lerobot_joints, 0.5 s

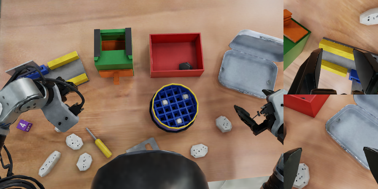R joints -7 -21 -42 -30 -15 51 82, 239 -270 92, 72 34 -60, 42 -91 -2, 82. L joints -46 78 -28 -1 17 -38 -71, 279 199 89, 25 -20 -95, -49 82 -30, 42. Camera 113 16 689, 25 -1 -97, -4 -100 0
{"right_j1.pos": -6.8, "right_j2.pos": -21.3, "right_j3.pos": -41.8, "right_j4.pos": -29.7, "right_j5.pos": -15.1, "right_j6.pos": 50.5, "right_j7.pos": 82.0, "right_grip.pos": 100, "left_j1.pos": -45.5, "left_j2.pos": 77.9, "left_j3.pos": -27.8, "left_j4.pos": -1.5, "left_j5.pos": 16.8, "left_j6.pos": -37.6, "left_j7.pos": -70.6, "left_grip.pos": 51}

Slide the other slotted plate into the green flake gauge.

{"right_j1.pos": -6.8, "right_j2.pos": -21.3, "right_j3.pos": -41.8, "right_j4.pos": -29.7, "right_j5.pos": -15.1, "right_j6.pos": 50.5, "right_j7.pos": 82.0, "right_grip.pos": 100, "left_j1.pos": -40.3, "left_j2.pos": 78.0, "left_j3.pos": -26.8, "left_j4.pos": -8.1, "left_j5.pos": 11.6, "left_j6.pos": -31.9, "left_j7.pos": -67.9, "left_grip.pos": 51}
